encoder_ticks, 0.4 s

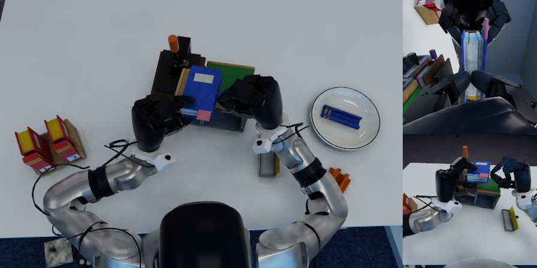R joints -32 -50 26 -11 -4 -18 -33, 311 -46 250, 32 94 -14, 15 9 98, 0, tips -11 82 124, -10 90 123, -49 43 59. L joints -48 53 -58 -36 -2 20 70, 285 15 255, 50 -87 1, 15 10 98, 31, tips 8 62 127, 9 102 134, 46 40 57. Camera 1 0 849, 36 -1 -93, -2 -100 0
1681,1478,2346,1918,2002,1840,1674,0,-11,82,124,-10,90,123,-49,43,59,1501,2657,1387,1644,2024,2274,2840,31,8,62,127,9,102,134,46,40,57

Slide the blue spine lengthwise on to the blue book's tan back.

1699,1451,2323,1918,2030,1817,1681,0,-11,82,124,-10,90,123,-49,43,59,1501,2654,1387,1644,2024,2278,2844,0,8,62,127,9,102,134,46,40,57
